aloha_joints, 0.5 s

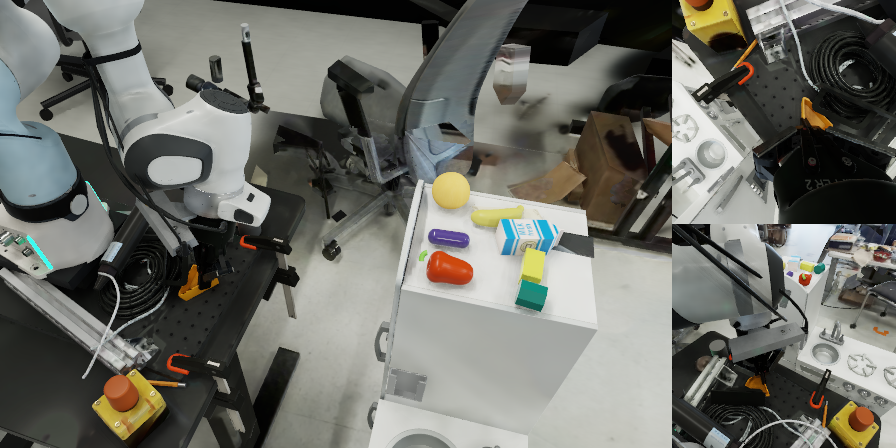R joints 7 10 -2 -167 -42 160 -9, 257 17 23, -16 -25 -95, -82 57 -1, 2. Camera 665 -429 744, -24 66 -72, 94 34 0
[0.118, 0.166, -0.035, -2.910, -0.736, 2.794, -0.153, 0.02]

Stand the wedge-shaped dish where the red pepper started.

[0.130, -0.051, 0.099, -2.891, -0.449, 2.572, -0.444, 0.00]
